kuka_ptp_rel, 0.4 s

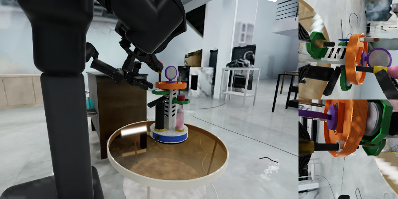R joints -40 -34 65 -131 95 -29 81, 413 9 368, 79 20 -57, -25 97 0, 19. L joints -22 48 -44 -71 39 -22 -58, 433 161 251, 19 -95 -26, -98 -20 0, 34. Camera -2 -698 377, 44 87 -21, 89 -45 1

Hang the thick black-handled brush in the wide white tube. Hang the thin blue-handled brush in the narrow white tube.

R: PTP_REL {A1 0.87, A2 -0.11, A3 0.79, A4 0.82, A5 1.88, A6 0.68, A7 -1.22}
R: GRIP(5.2)
L: GRIP(34.0)
